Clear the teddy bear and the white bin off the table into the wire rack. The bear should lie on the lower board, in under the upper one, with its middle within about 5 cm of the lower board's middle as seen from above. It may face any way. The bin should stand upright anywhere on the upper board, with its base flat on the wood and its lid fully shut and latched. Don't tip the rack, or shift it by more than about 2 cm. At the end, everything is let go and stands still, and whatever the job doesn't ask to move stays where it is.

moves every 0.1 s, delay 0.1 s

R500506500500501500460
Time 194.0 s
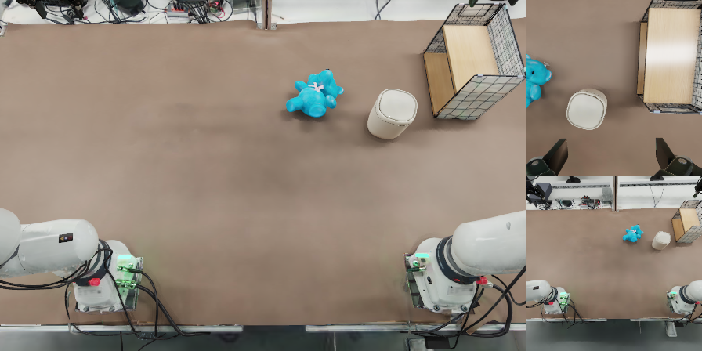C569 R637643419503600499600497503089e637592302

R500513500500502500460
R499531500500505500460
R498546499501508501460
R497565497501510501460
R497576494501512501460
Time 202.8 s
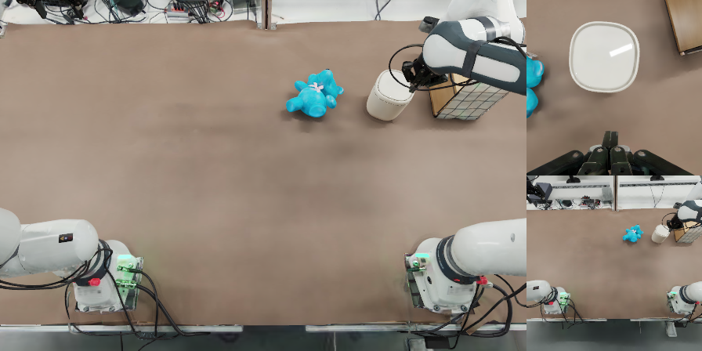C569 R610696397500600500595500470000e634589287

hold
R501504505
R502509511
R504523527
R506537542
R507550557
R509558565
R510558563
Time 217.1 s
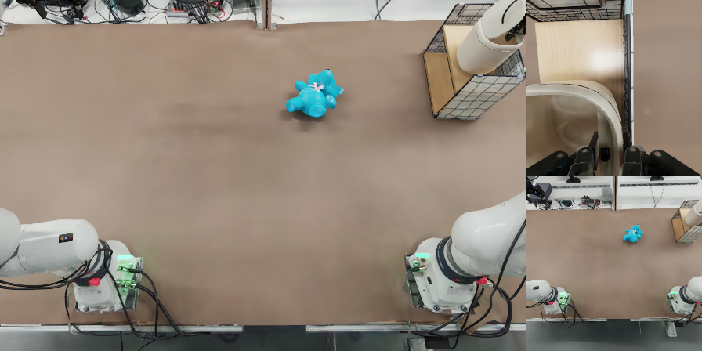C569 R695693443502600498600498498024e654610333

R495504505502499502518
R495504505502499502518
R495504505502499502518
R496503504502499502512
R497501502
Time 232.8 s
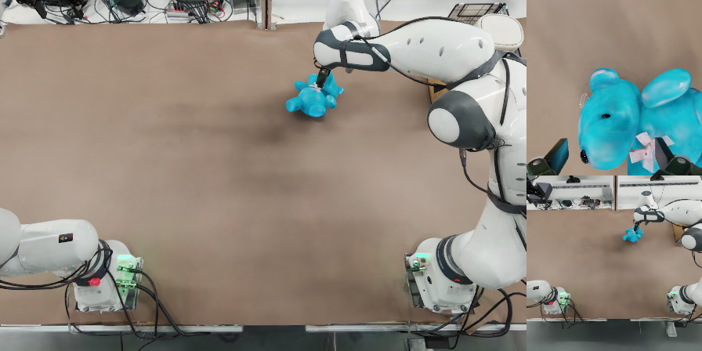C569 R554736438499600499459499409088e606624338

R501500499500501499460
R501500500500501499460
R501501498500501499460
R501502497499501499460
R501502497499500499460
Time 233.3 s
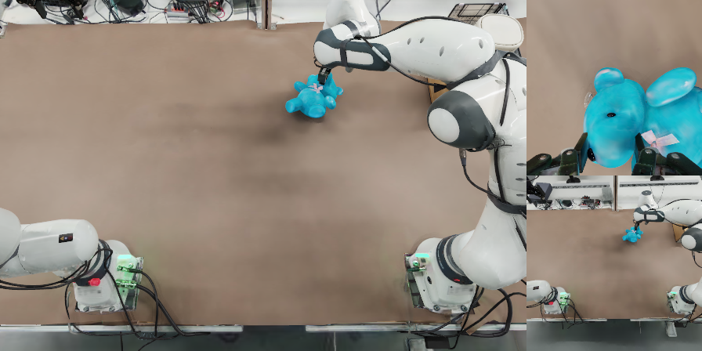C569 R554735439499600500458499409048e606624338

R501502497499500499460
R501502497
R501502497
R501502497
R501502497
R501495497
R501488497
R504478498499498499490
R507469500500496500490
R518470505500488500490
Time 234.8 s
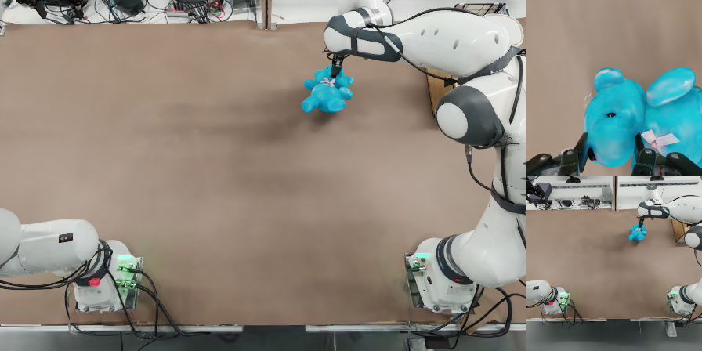C569 R566729444500600498492498400048e611622339

R559493510501456500490
R557491509501456500490
R556491509502456500490
R556491510502456500490
R556491510502455500490
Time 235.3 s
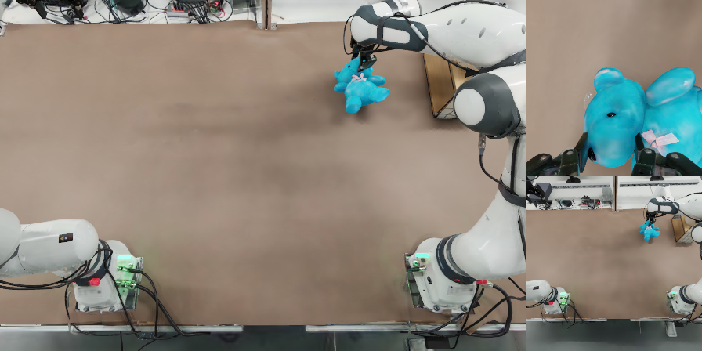C569 R587730450500600497544497410047e621621343

R556492511502455500490
R554493511502456500490
R552493511502458500490
R545495510502463500490
R539496510502468500490
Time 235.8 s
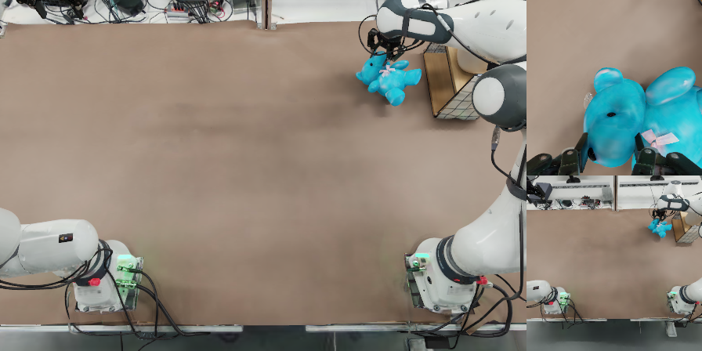C569 R606730455500600498584499445047e629621344

R528504508502476500490
R519512507502482499490
R510517506502488499490
R505518506502492499490
R502511507502495500490
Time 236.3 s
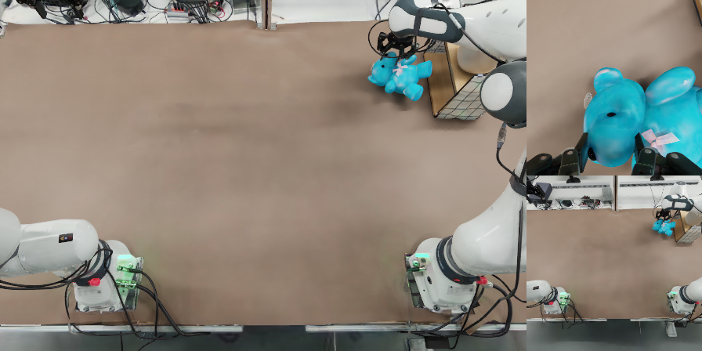C569 R613734455500600497593499463047e633622346

R503504507503496500490
R504499508503497500490
R504499507503497500490
R504499507503497500490
R503499507503497500490
R504499507503497500490
R504499507503497500490
R504499507503497500540
R503499507503497500540
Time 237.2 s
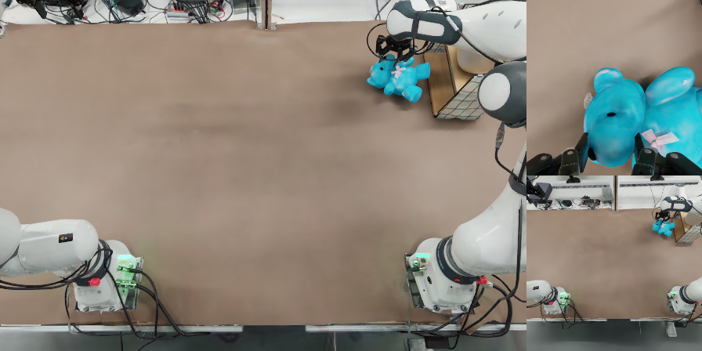C569 R613735455501600497593498463047e633624346

R503499507503497500540
R503500506502497500534
R504500505502497500521
R503500504502498500508
R503499505
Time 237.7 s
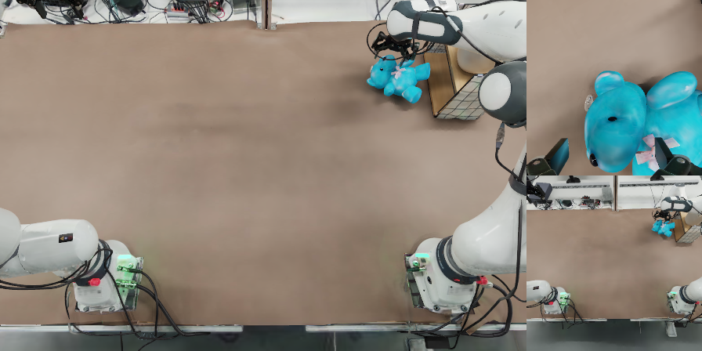C569 R613735456501600498593499464088e634624346

R503499504
R503499504
R503499504
R503499504
R503499504
R503499504
R503499503504502499500
R502500501506505498500
R501499498511515494500
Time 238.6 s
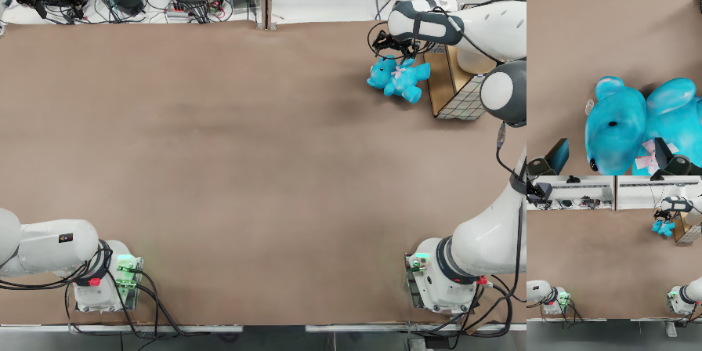C569 R614735458501600501593500464088e634623346

R501498493516523491500
R502494488520530486500
R503489483521534483500
R504486480521536480500
R505485481521537479500
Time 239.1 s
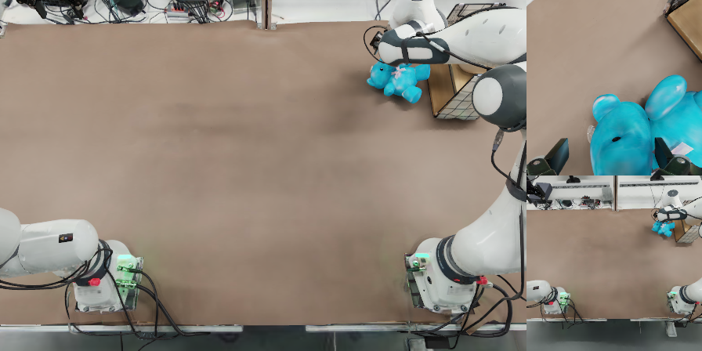C569 R614737460522595522575498434088e625620342

R506487484520536477500
R508490487518536476500
R510493491514533477500
R510495498512530478500
R509495507510522482500
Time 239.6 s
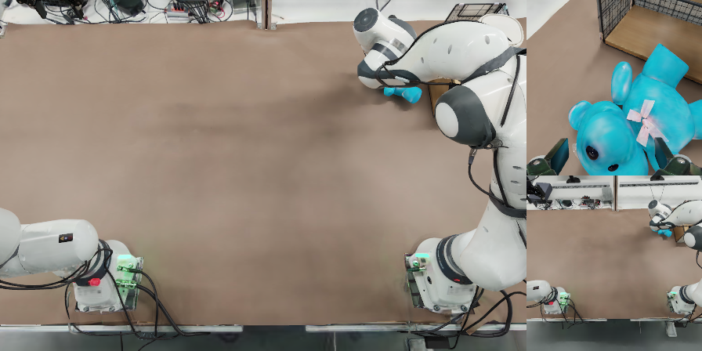C569 R614736453553581523544497410088e609621338

R509494511508516486500
R508493511506510490500
R508490509505506493500
R507487506504504495500
R505486504503504496500
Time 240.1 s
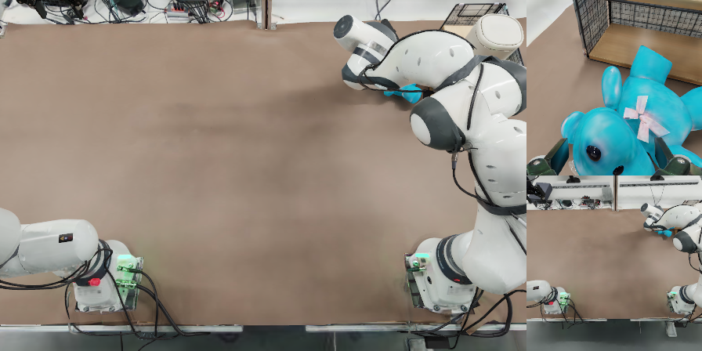C569 R616739455565573519530497405088e601630341

R504485503503503497500
R504486502503503497500
R504488501503503497500
R504488501502503497500
R504488501502503497500
R504488501502503497500
R504488501502503497500
R504488501502503497500
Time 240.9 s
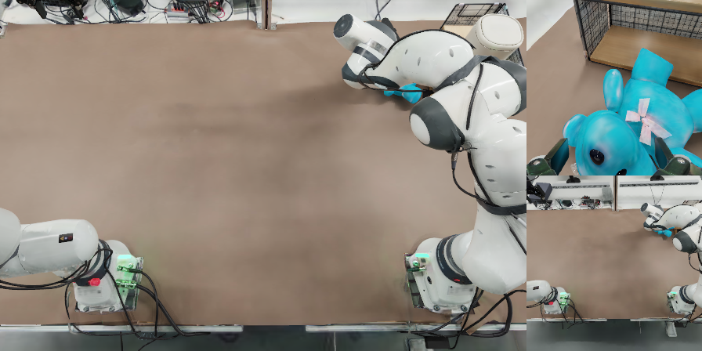C569 R616738455566573519530498405088e601630341

R502490501502503497500
R500494500502502498500
R499498499
hold
R501502499
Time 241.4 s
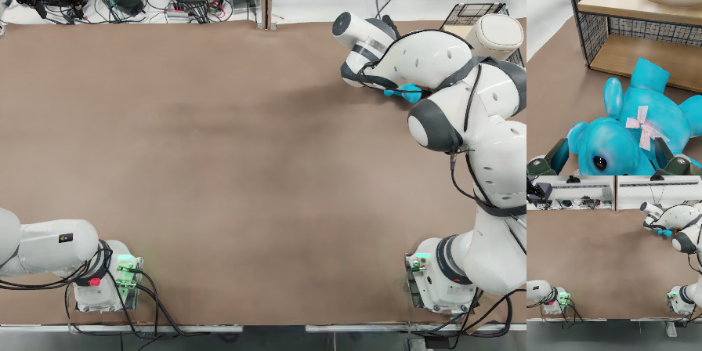C569 R616734456568571519528499404088e600630340

R502502499
R501502499
R501502499
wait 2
R501501499500500500460
R501501499500500500460
R500501499500500500460
R500501499500500500460
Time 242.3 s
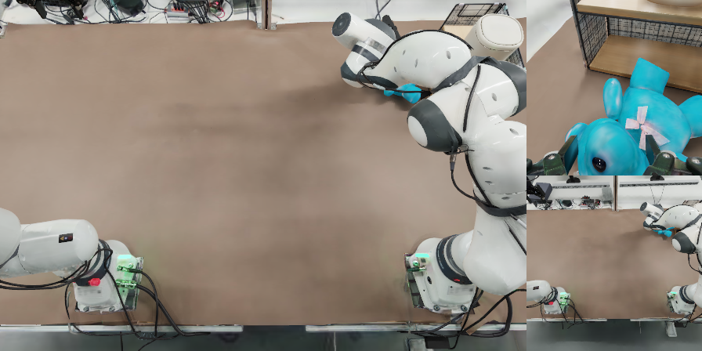C569 R617735456568570519528499404056e600630340

R500501499500500500460
R500501499500500500460
R500501499500500500460
R500501499500500501460
hold
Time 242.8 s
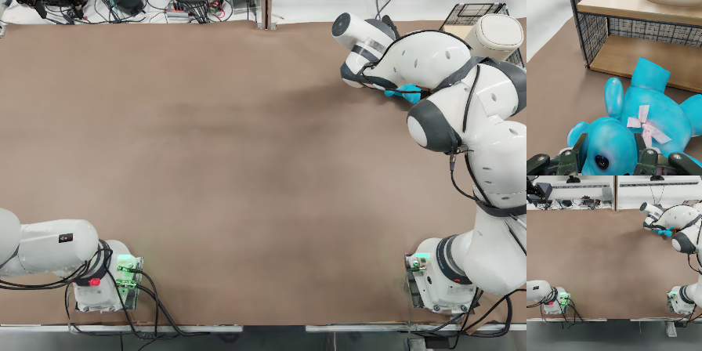C569 R617735456569570519528499404050e601629340

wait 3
R504497500500500503490
R508492501500500505490
R516482504499499511490
R523472505499498516490
R530468502498497518490
R534467498498496517490
R540477492497497513490
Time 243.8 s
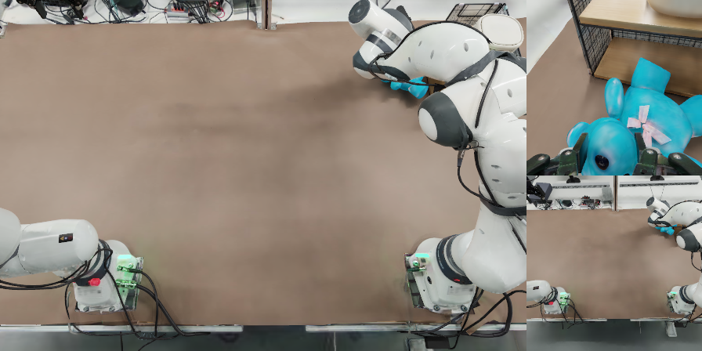C569 R626727461561577521528504404050e607625340

R543488487497497509490
R546498486498497504490
R548503487499497501490
R547504488500497495490
R546504490501496491490
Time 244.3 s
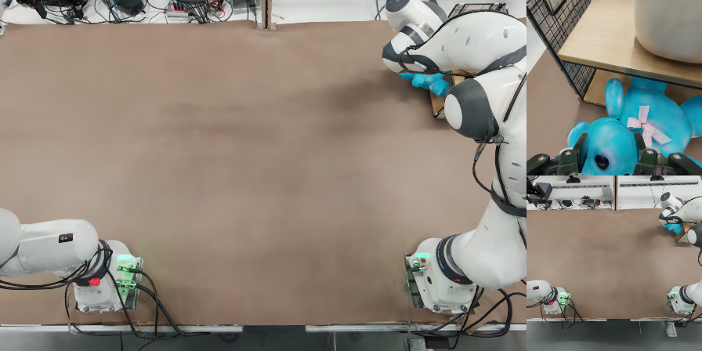C569 R646726459559579520527503404050e614619339

R538505491503497488490
R531506493504497486490
R523508495504498486490
R518510498503497487490
R515509500502497491490
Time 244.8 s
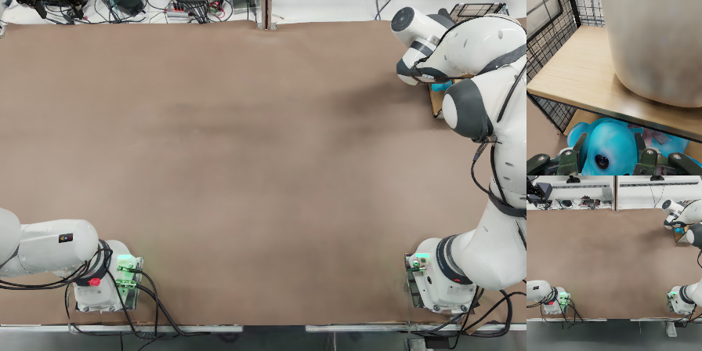C569 R659729456571567522529502404050e614620339

R515508501501497495490
R513506502501498500490
R510504502500498503490
R507505501500498503490
R505506500499498503490
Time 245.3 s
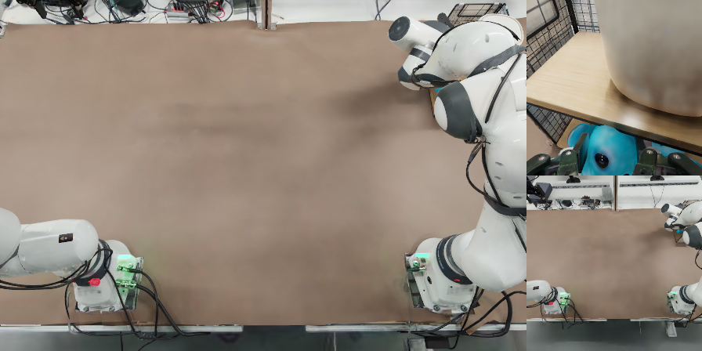C569 R663730457573564524529502404049e612623341

R503505499499498503490
R503506499499498503490
R503506499499498503490
R502506499499498503490
R502506499499498503490
R502505499499498503490
R502505499499498503490
R501505498
R500505497
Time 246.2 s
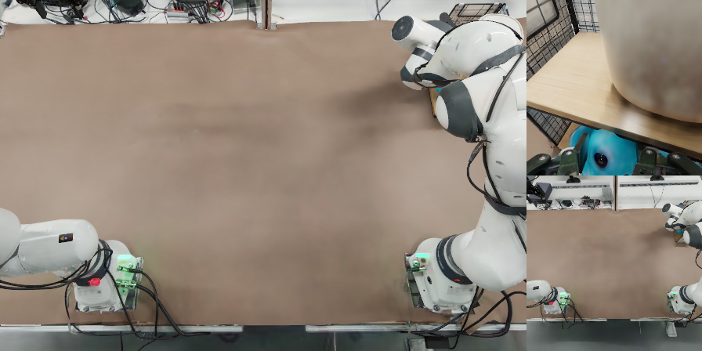C569 R664730458572565525530503405049e613623341

R500505496
R500505496
R500505496499499502529
R500505496499499502529
R500505496499499502529
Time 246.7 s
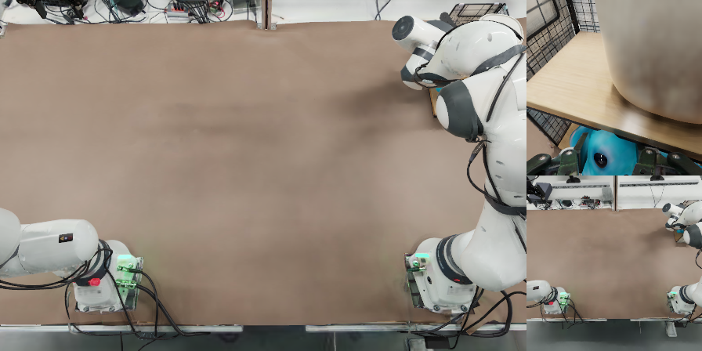C569 R664730458572565525530503405052e613622341

R499504496499499501523
R498502497499499501510
R496499498
R496498499
R497498499
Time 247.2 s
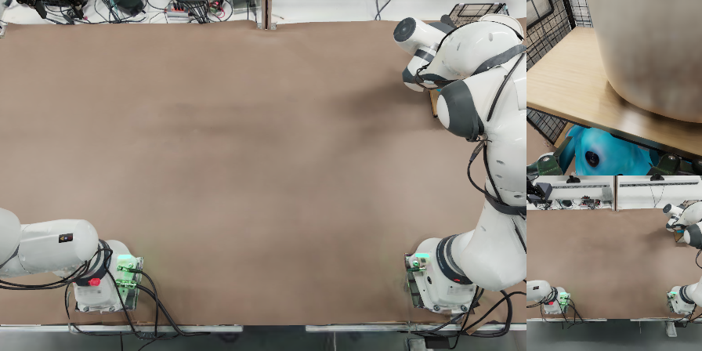C569 R665732457571566524530503405078e613622341

R497497499
R497497499
R497497499
R497497499
R492492498
R486487496
R478476492
R472466488
R468457483
R465453479
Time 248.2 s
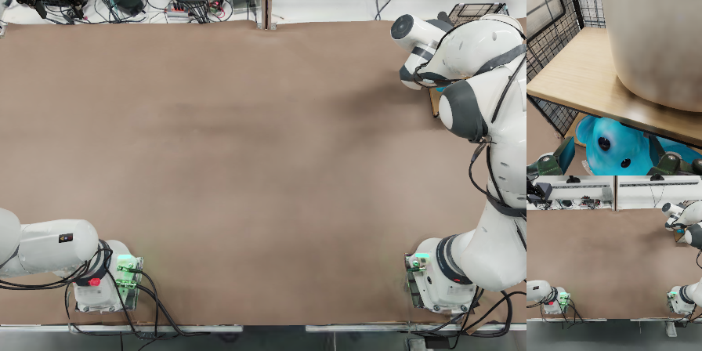C569 R658727457570567526532504405078e613619338

R471460479
R479469481
R489481484
R497490487498502499500
R500495489498502498500
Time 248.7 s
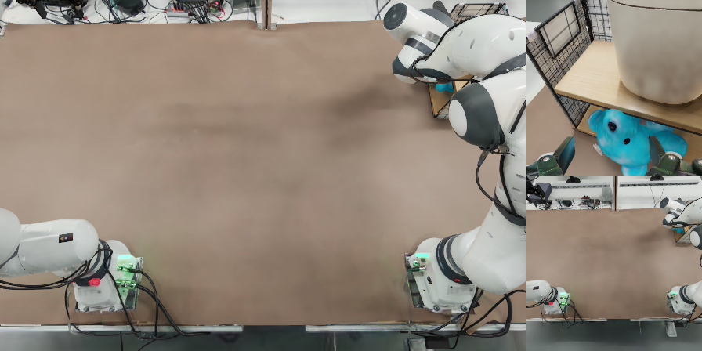C569 R650717454570567527532504405078e612613332

R500496490498501498500
R499495491
R499494492
R499494493
R498494493
R498494494
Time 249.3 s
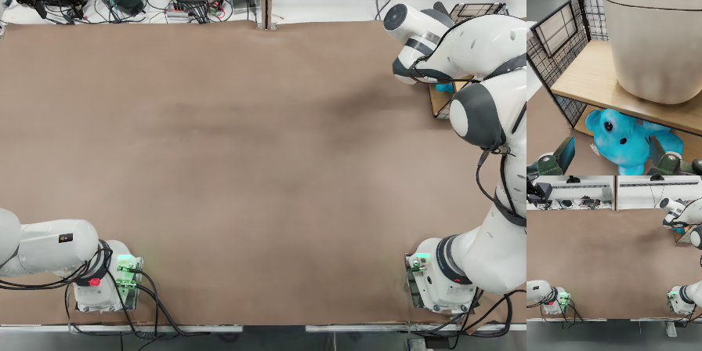C569 R650717453570567526532504405078e612613332

R499494494
R499494494
R499494494
R499494494
R499494494
R499495495
R500496497
R501498498
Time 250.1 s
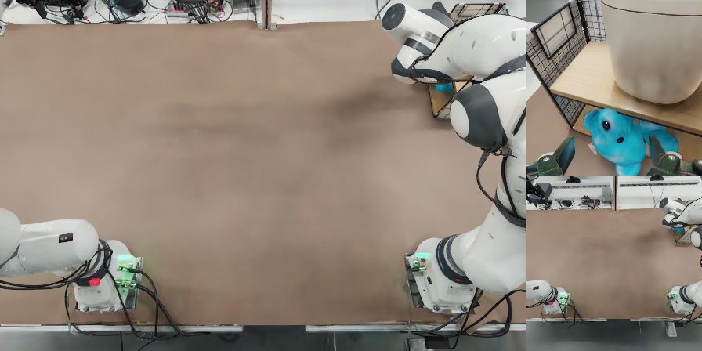C569 R649716452571566525531502405078e612612331

R502499500
R502500500
R502500501
R502500501
R502500501
